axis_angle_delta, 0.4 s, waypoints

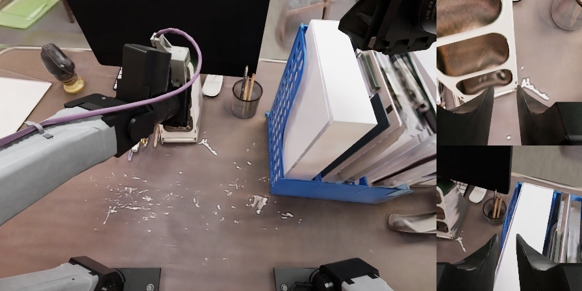R 318 -173 405, 93 17 -34, 18 -98 0, 20. L 379 86 138, 74 -22 -63, -25 -97 5, 26. Camera 55 -1 557, 48 0 -88, 0 -100 0

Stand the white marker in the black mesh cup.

right position: 0.0 0.0 0.0; rotation: 0.04 -0.81 -0.58 0.1; gripper: 2.1
left position: 2.5 11.9 1.3; rotation: -0.07 0.99 0.14 19.7; gripper: 2.7
